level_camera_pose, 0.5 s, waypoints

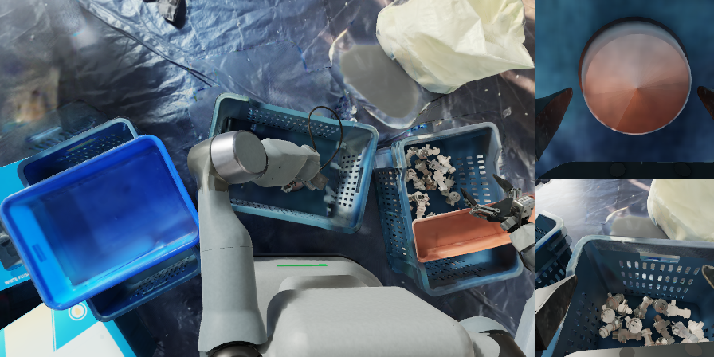R 674 869 3, -31 56 77, 93 0 37, 101. L 226 1203 23, 11 99 -8, -59 0 -81, 101. Camera 1253, 11 99 1, 99 -11 0
R668717251469556577593500537101 L556801256511599492441500419101

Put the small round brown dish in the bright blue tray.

L557802255511599492441500419052
